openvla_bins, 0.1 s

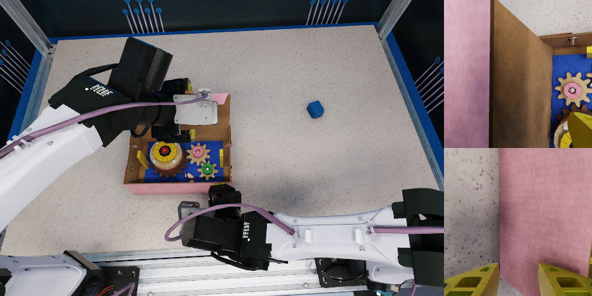R -11 117 652, -25 -30 92, -4 -95 -32, 29. L -71 -75 584, 42 -7 91, 3 100 6, 70. Camera 696, -1 -42 -91

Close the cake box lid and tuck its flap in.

128 128 128 128 128 128 82 128 136 127 127 126 128 191
